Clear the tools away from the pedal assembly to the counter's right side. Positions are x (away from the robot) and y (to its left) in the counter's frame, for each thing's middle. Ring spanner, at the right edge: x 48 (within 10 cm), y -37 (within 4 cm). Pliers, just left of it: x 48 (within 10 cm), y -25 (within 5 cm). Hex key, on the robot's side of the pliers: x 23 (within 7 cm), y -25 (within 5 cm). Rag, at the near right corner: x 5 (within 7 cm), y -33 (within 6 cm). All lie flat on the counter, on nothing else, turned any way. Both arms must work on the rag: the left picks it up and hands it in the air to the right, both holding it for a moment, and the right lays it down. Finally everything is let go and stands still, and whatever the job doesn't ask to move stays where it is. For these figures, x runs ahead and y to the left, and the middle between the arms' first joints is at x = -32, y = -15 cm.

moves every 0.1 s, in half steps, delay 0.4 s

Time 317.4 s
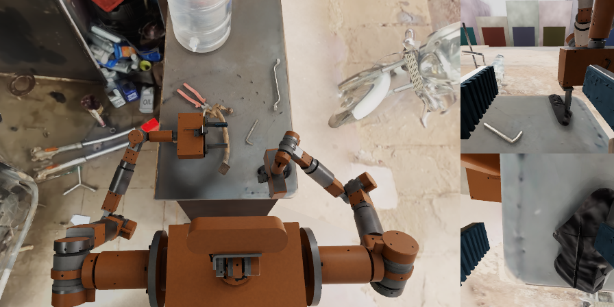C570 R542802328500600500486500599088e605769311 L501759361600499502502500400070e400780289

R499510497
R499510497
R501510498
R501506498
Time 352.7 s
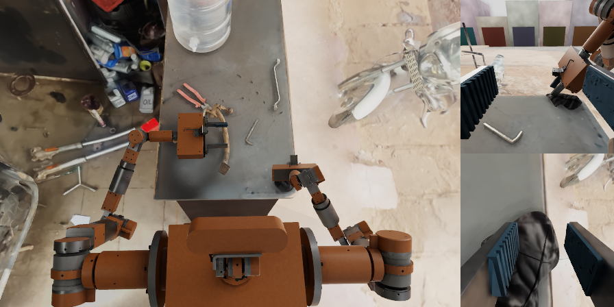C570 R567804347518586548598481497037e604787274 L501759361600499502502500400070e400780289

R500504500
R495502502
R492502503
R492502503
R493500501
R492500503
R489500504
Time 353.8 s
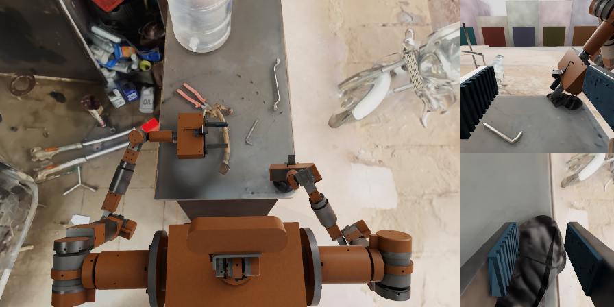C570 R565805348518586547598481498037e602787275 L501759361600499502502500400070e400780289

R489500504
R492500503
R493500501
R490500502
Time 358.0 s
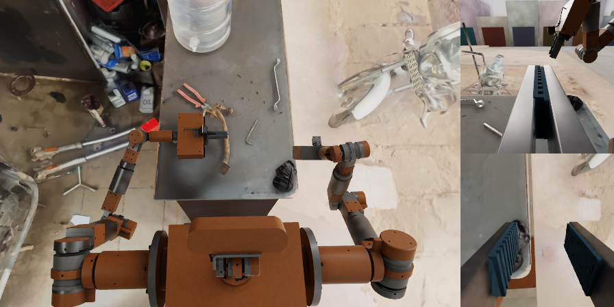C570 R576770348504593536600497498037e596773305 L501759361600499502502500400000e400780289

R511488500499500502500
R509492499
R508494501
R506492501499500502500
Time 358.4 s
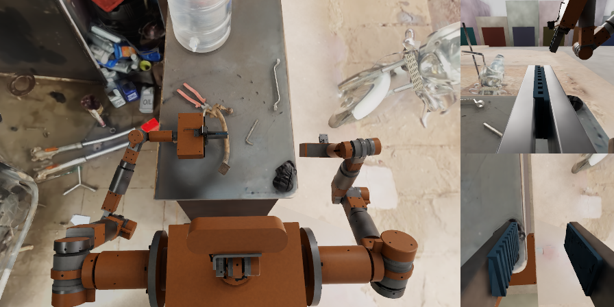C570 R580766348502594535600498498037e598770309 L501759361600499502502500400000e400780289

R507492499
R509494499
R504496500
hold
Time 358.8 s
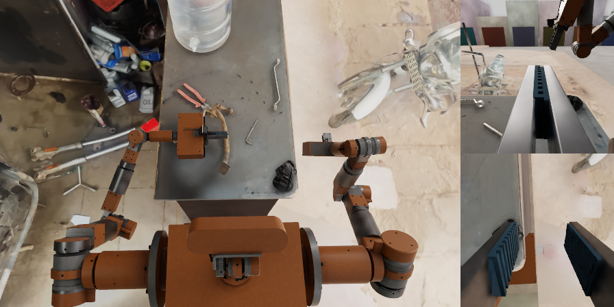C570 R582764348502594534600499498037e599769311 L501759361600499502502500400000e400780289

hold
hold
L494490513501498507500
L490480524504494515500
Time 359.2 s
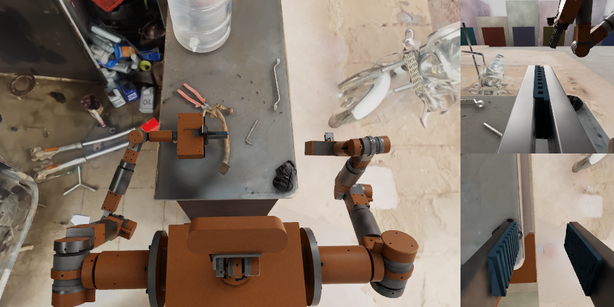C570 R583763348501594534600500497037e600768312 L501759361600499502502500400000e400780289

L485474530507490520500
L483472534509490525500
L485470535510490526500
L485470535509488525500
L484468537508488523500
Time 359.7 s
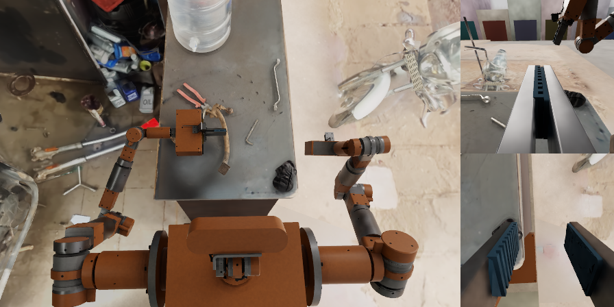C570 R583763348501594534600500497037e600768312 L499757364600507505505501400000e397778292

L483466539508490521500
L491480520505496513500
L498492504
hold
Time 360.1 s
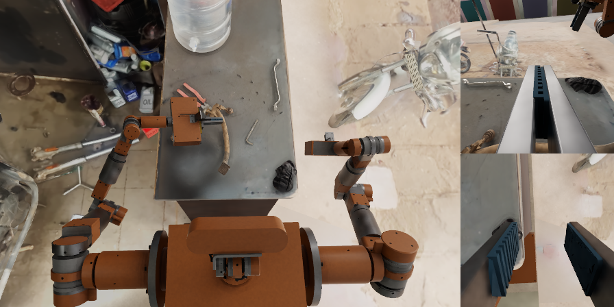C570 R583763348501594534600500498037e600768312 L495751372595526515513509401000e393772301

hold
hold
L499504508e501498503
L499512528501496503500e503494508
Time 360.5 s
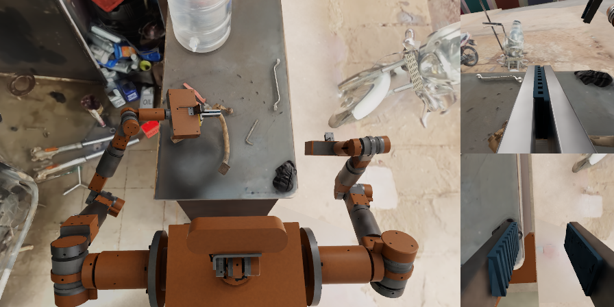C570 R583763348501594534600500498037e600768312 L494747376593533519515514402000e391768307

L499526552502494505500e508490517
L496536575503492508500e510482526
L490548594504490511500e513476532
L485556605504488515500e516472538
L480566611505488518500e519468541
L472570614507488518500e519464543
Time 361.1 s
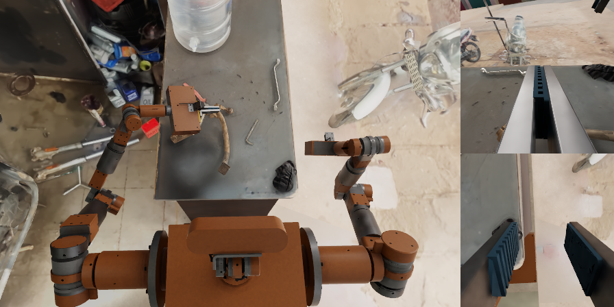C570 R583763348501594534600500498037e600768312 L492753384591536522518515403000e392766309

L464574613506488522500e520460544
L457576605507490525500e520456544
L450572596507490525500e520458539
L444570585506490527500e519458537
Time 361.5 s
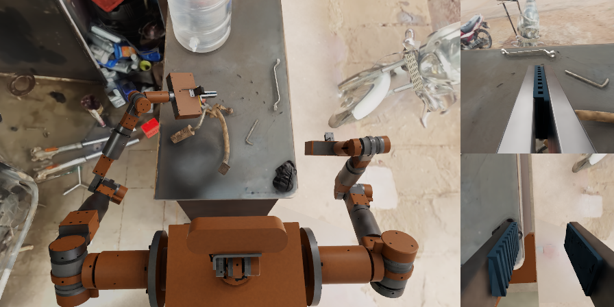C570 R583763348501594534600500498037e600768312 L488766408583545532525521405000e395760317

L442564573506492527500e518458534
L442556560505494524500e517460531
L447546547504496521500e515464526
L454536535502498516500e513470521
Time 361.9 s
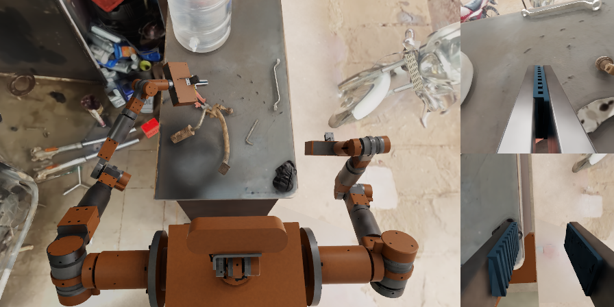C570 R583763348501594534600500498037e600768312 L478783430570558541528531409000e400751326

L466524524502498512500e511478516
L481512514501498507500e505488509
L494504504e503494503
hold
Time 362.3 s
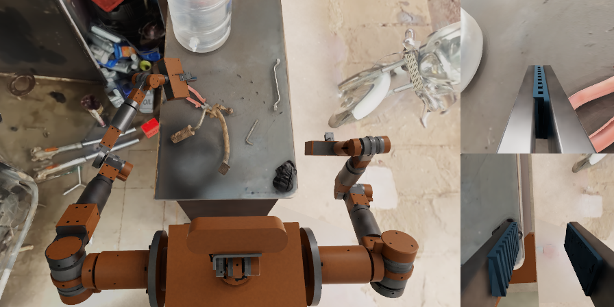C570 R583763348501594534600500498037e600768312 L467795441559567546526538411000e403744332

hold
hold
hold
L510520502499498506500
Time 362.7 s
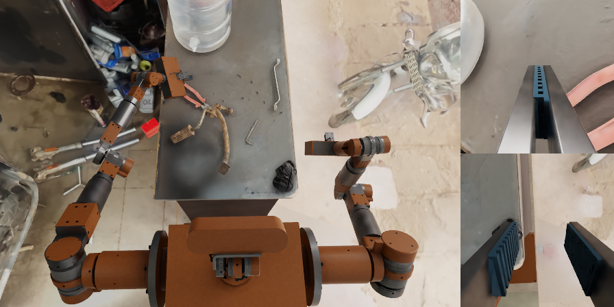C570 R583763348501594534600500498037e600768312 L462798445554570547525540412000e404740334

L520538504498496510500
L517544501496496509500
L508546501496496509500
L493534491495500502500
L484518478494504498500
L471506472493506497500
L462502466492506494500
